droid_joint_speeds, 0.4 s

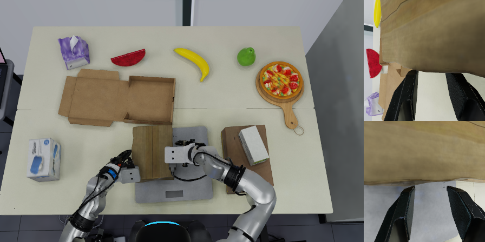R joints -80 -52 69 -7 36 37 31, 338 -29 94, 37 51 -78, 91 -4 40, 37. L joints -19 54 -12 -25 20 18 -48, 326 128 82, 67 -45 -59, -67 -4 -74, 31. Camera 65 -31 1081, 36 -2 -93, -4 -100 0

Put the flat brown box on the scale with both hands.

[0.27, 0.05, -0.02, 0.15, -0.23, -0.22, 0.00, 0.55, 0.03, -0.12, -0.21, 0.15, 0.17, -0.03, 0.19, 0.63]
